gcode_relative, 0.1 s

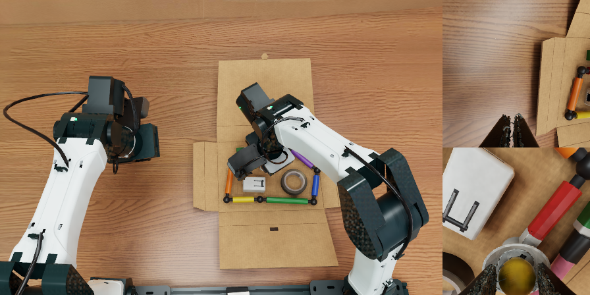R 308 -74 44, 0 0 -100, 86 51 0, 24. L 307 182 150, 23 -30 -93, 1 -95 31, 2. Camera 20 33 895, 36 0 -93, -3 -100 -1

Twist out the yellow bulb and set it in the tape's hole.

T1 G91 G1 X0.4 Y0.3 Z4.2 A0.2 B-0.3 C0.0 S14.3
T2 G91 G1 X0.0 Y0.0 Z0.0 A0.0 B0.0 C0.0 S0.3
